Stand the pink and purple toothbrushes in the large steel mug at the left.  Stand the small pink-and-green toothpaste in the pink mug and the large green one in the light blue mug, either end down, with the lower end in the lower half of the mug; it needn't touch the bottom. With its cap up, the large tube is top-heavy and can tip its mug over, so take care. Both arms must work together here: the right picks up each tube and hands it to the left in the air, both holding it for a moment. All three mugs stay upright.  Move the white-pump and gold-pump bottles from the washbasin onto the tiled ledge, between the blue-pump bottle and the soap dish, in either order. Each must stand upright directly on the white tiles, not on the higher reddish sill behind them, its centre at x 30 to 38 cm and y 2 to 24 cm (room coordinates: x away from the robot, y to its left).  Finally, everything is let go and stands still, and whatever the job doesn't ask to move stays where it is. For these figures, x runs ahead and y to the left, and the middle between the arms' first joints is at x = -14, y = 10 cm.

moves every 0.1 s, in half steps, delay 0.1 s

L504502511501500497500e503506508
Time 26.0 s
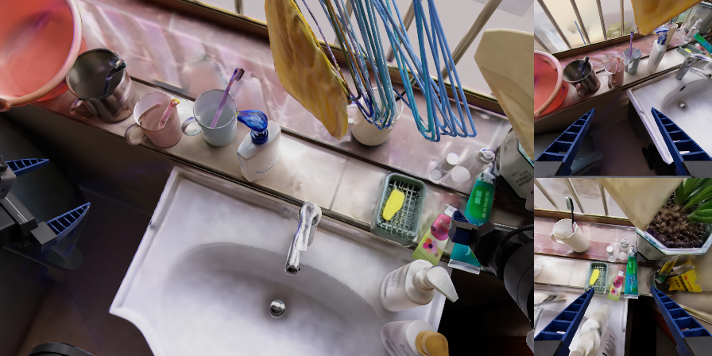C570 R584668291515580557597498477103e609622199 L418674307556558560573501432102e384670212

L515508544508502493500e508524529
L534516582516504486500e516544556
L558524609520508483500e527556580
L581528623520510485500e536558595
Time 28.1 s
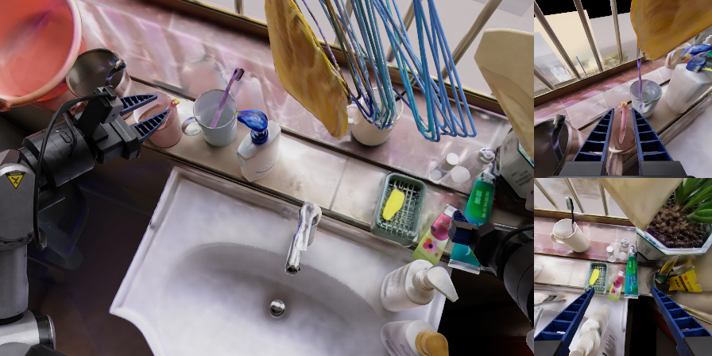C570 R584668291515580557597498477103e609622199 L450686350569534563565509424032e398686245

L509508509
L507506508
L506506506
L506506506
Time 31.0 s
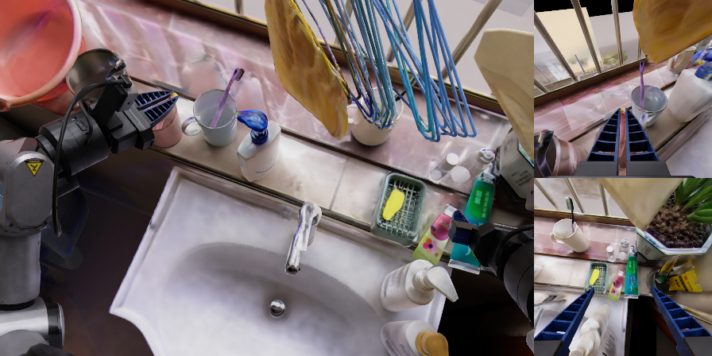C570 R584668291515580557597498477103e609622199 L455680354569535564566507425008e400684252

L502360499506494500492e479458545
L501380496506492500492e482460540
L501420496504494501492e489474525
L501466496e496488512
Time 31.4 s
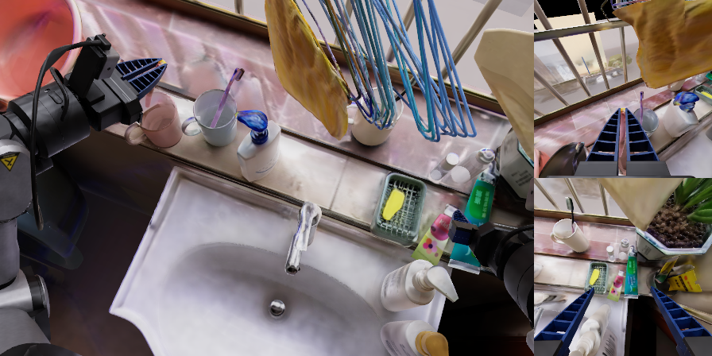C570 R584668291515580557597498477103e609622199 L455657354566533568569508429008e396678258

L500492500
hold
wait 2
L487500511e499498503
L456500532503496501492e496490508
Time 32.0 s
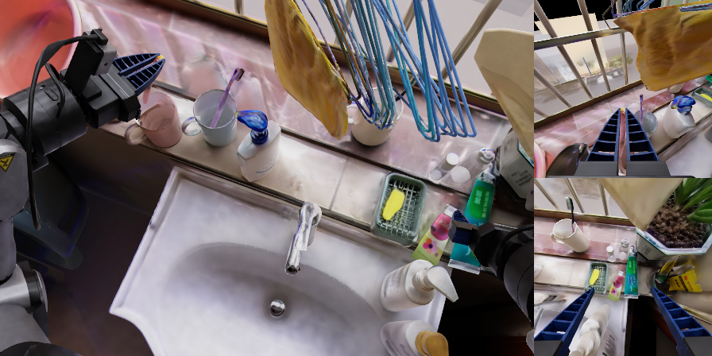C570 R584668291515580557597498477103e609622199 L455656354566533568569509429008e396676260

L418500557503490501492e491482511
L393496570501488497492e489476516
L387494565503488495492e489474518
L401494552504490494492e492478515
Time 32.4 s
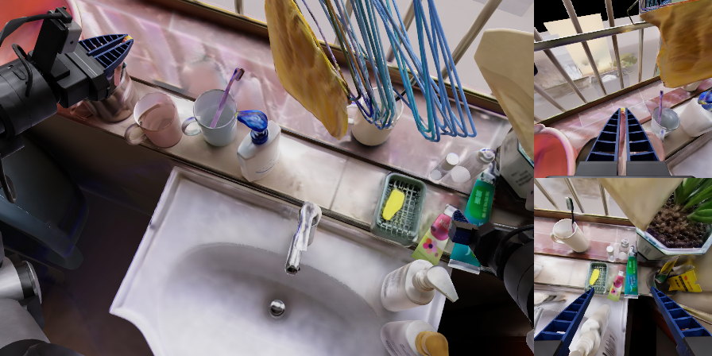C570 R584668291515580557597498477103e609622199 L435656366561531573574510434008e394673262

L435496532503494497492e495486510
L473496513e497492505
L494496502
hold
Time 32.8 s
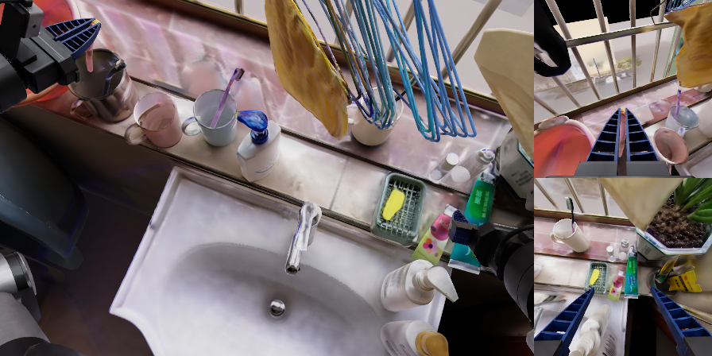C570 R584668291515580557597498477103e609622199 L427656370559529575576510436008e394671263

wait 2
L499516503e503508497
L497560505e513526487
L497614505e525548473
L500646500e533556466
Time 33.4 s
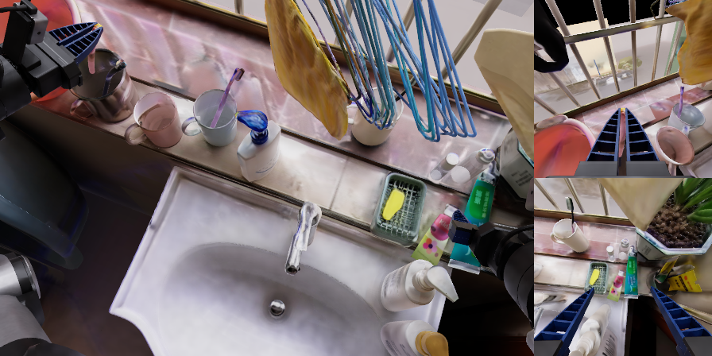C570 R584668291515580557597498477103e609622199 L427666371559529575576512436008e396675261

L503638495e531550466
L502598493e521534476
L501544496e511516488
L501512497
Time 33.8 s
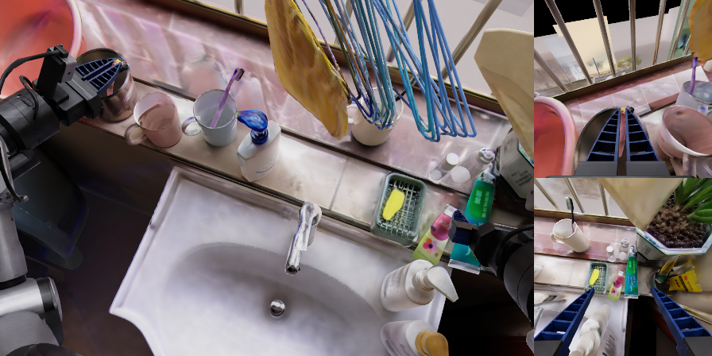C570 R584668291515580557597498477103e609622199 L427685370559529575576511436008e400682257

L502504499
L502504499
L502504499
L502504499
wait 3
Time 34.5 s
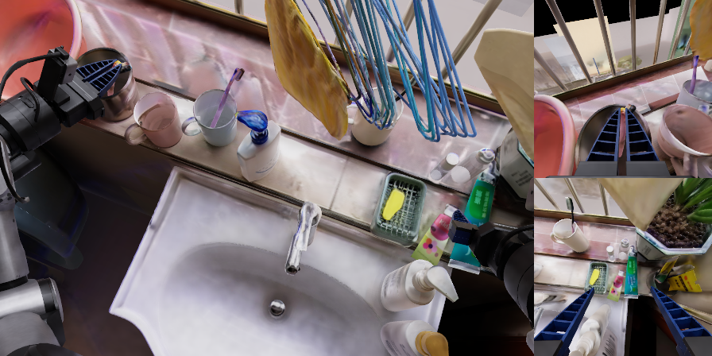C570 R584668291515580557597498477103e609622199 L427685370559529575576510436008e400682257

L500502500500500500524
L500502500500500500524
L500500500500500500519
hold
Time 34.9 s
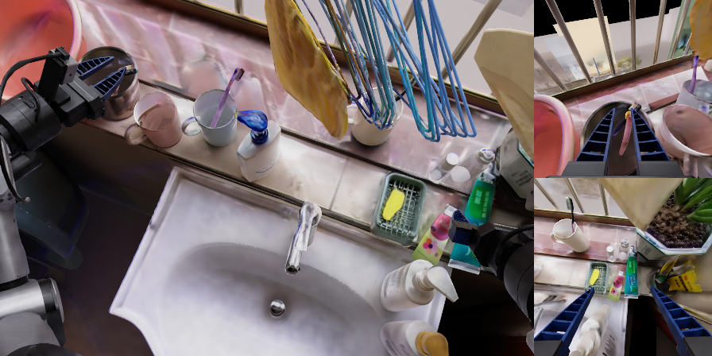C570 R584668291515580557597498477103e609622199 L427686370559529575576510436031e401683257

hold
hold
hold
L493492492
L489484485
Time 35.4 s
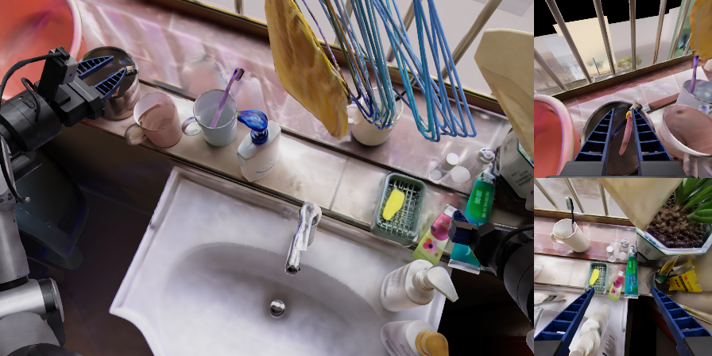C570 R584668291515580557597498477103e609622199 L427685370560529575576510436031e400683256

L487486487
L485482488
L484478484
L482474483
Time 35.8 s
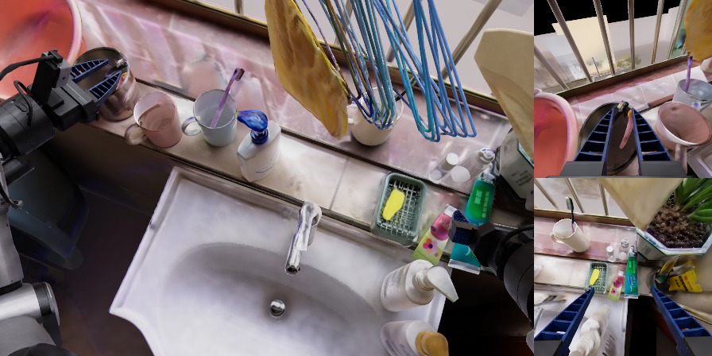C570 R584668291515580557597498477103e609622199 L425683367560530575576510435031e399682254

L485480488
L492488494
L497492499
L498494501
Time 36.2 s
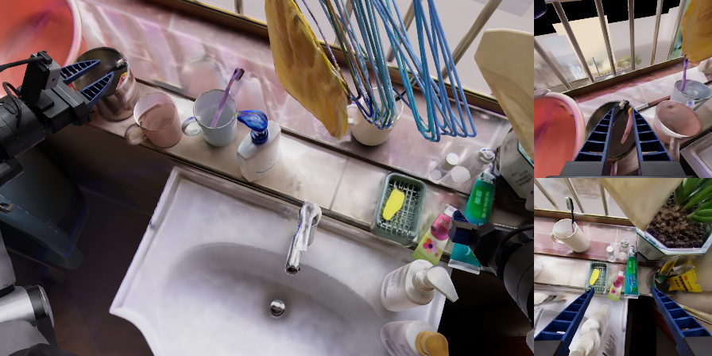C570 R584668291515580557597498477103e609622199 L423681365560530575576510436031e397682253

L498496501
L498496501
L498496501
L498496501
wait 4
L508498499498500501500e501500502
L534498499494504500500e501496508
L567498499488510502500e504494518
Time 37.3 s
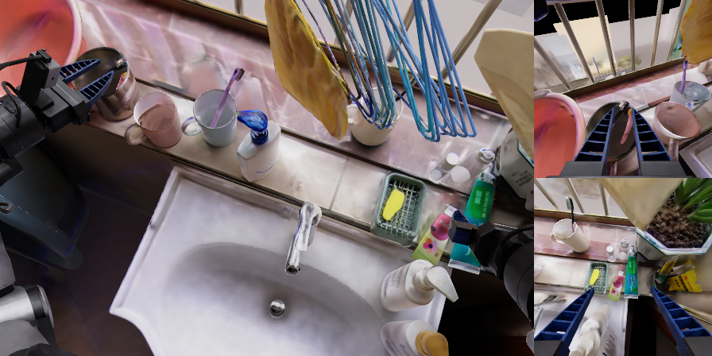C570 R584668291515580557597498477103e609622199 L425680365560531574576508435031e397681254

L597496495485512505500e508490529
L614492489483514506500e509488533
L623494482482514508500e510486537
L621494476482510510500e511484539
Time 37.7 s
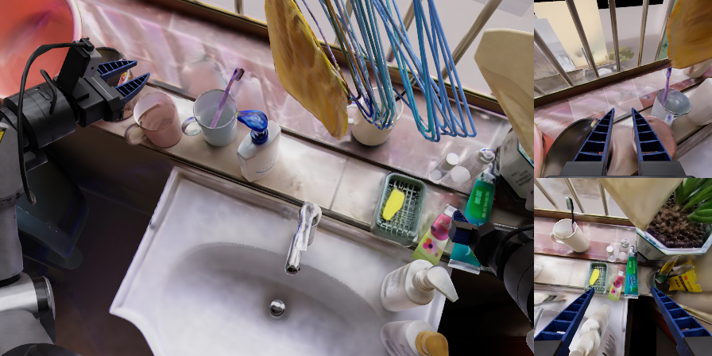C570 R584668291515580557597498477103e609622199 L446679363564542564570501429031e399679260

L617494471484508510500e513484538
L606496469487506511500e512482536
L589496468489504510500e509482533
L573496471492502509500e509484527
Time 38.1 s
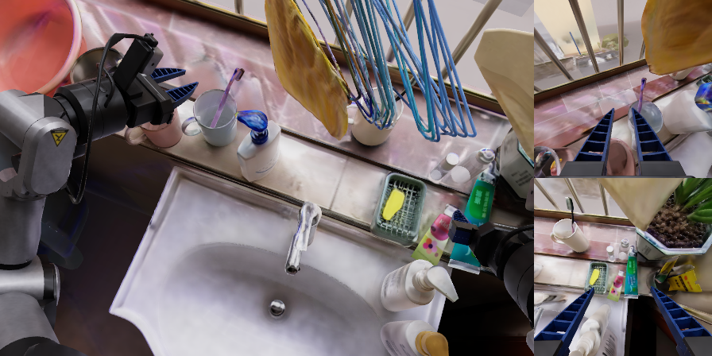C570 R584668291515580557597498477103e609622199 L467679357563553557568497427031e400676266

L552496478496500508500e507488521
L531498485e504492513
L513500494e502496506
hold
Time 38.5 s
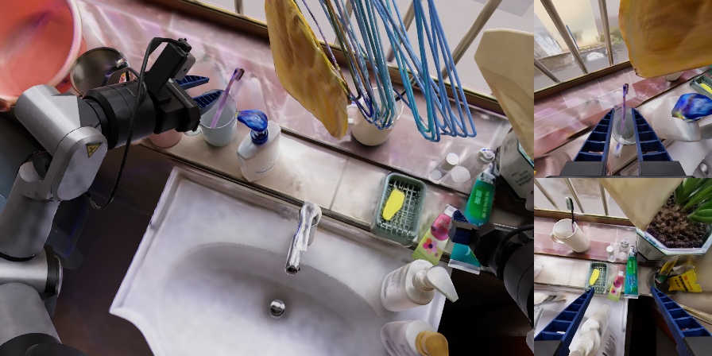C570 R584668291515580557597498477103e609622199 L474678354561556556568498427031e401674269

hold
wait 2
L514518516497498499500e515506508
L541556541e541520516
L552570542495498497500e550524517
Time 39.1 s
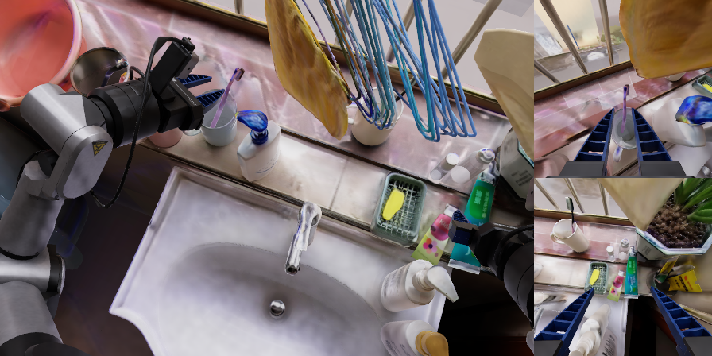C570 R584668291515580557597498477103e609622199 L477682358561555557570498428031e404675270

L534544518e528514509
L510508505
hold
hold
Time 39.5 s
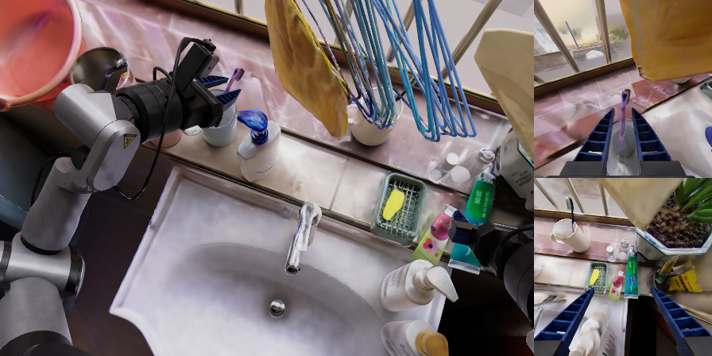C570 R584668291515580557597498477103e609622199 L481688360561556556570496428031e408677272

hold
L500502500500502500468
L500502500501502502468
L500502500500500500481
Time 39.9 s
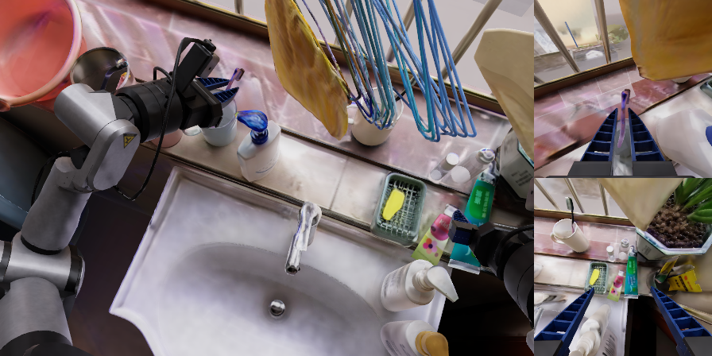C570 R584668291515580557597498477103e609622199 L481688360561556556569496428007e408677272

L500500500500500500493
L500500500500500500493
L500500500500500500493
L500484500502500499493e495494504
L499440504506496498493e484474516
L499388504509490497493e473448528
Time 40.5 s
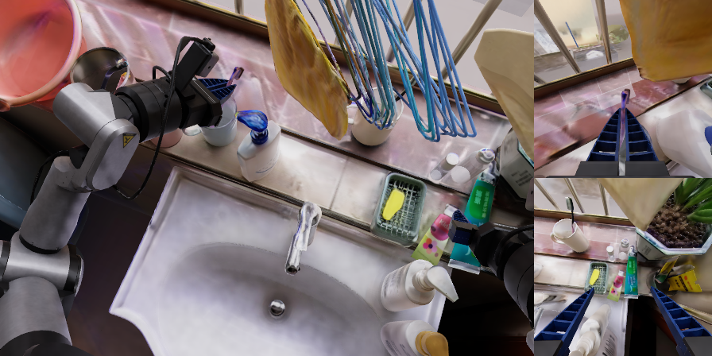C570 R584668291515580557597498477103e609622199 L481684361561555557571496429007e406674273

L501356497513488496493e467430534
L503356489516488497493e466424530
L503380482514490497493e472432522
L503424484510496499493e481454513
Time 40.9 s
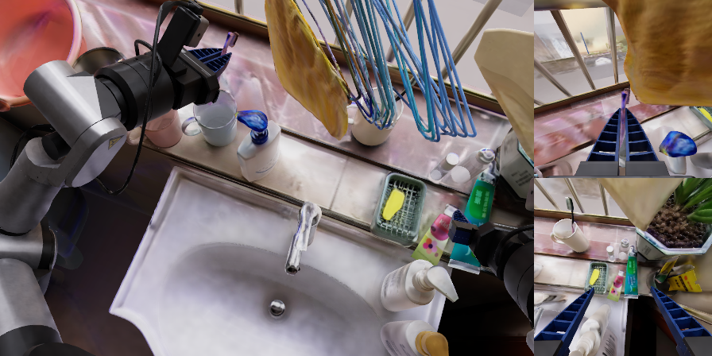C570 R584668291515580557597498477103e609622199 L481656359557548567577499436007e401663278

L502470493e491482503
L501494497
hold
hold
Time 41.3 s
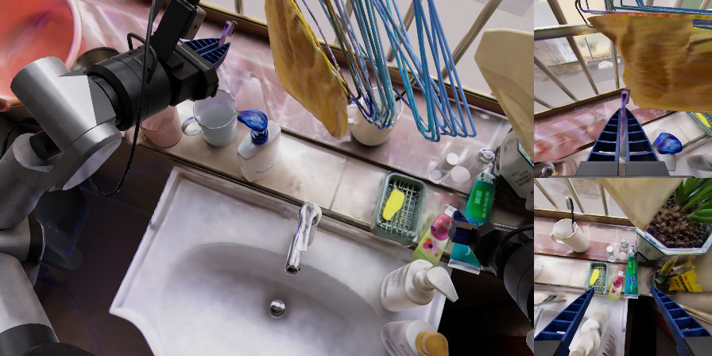C570 R584668291515580557597498477103e609622199 L481653358557546568577500436007e400659279

hold
L496502501e499500498
L482506508499500503493e494502496
L461514515496502506493e491502491
L440518522494502506493e485502486
L426522525494502506493e479502482
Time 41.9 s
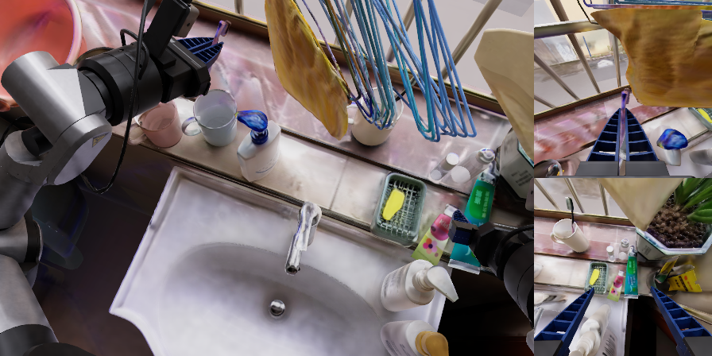C570 R584668291515580557597498477103e609622199 L475655360557549566575501434007e398659278

L415520524495504504493e476502479
L406516521496506501493e475502475
L401510518498508501493e475500475
L399504513501508497493e475498475
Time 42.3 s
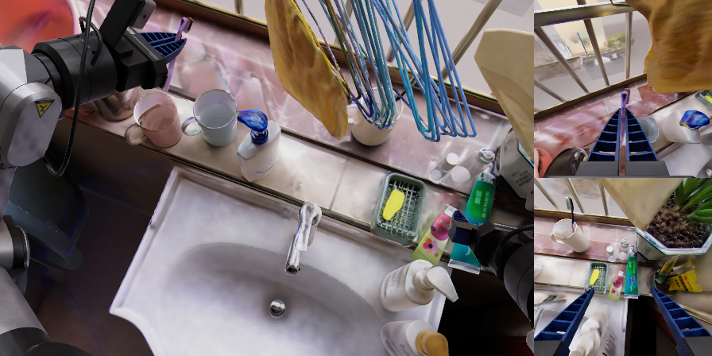C570 R584668291515580557597498477103e609622199 L458658364559552561571502429007e394659274

L400496510504508494493e474498473
L405490506508506493493e477496474
L410482503510504492493e479496475
L420480499513504494493e482496479
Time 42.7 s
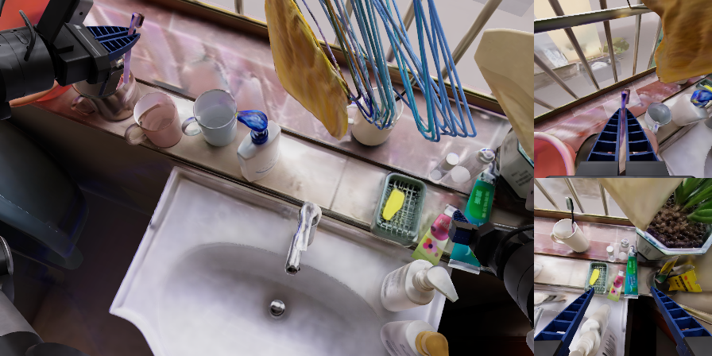C570 R584668291515580557597498477103e609622199 L440655365565546560566504425007e389658269

L432480499513504494493e484496482
L449486498509502495493e489496485
L468492498505500496493e493498492
L485498499e496500495
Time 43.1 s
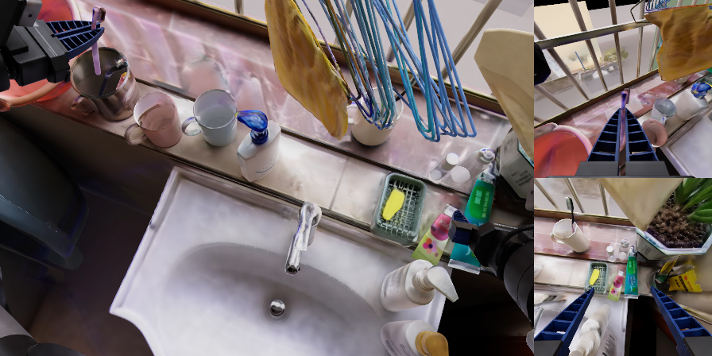C570 R584668291515580557597498477103e609622199 L430652365568539562565507424007e387657266

L494502500
L498502501
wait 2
L496540506e506520494
L494630508e520564477
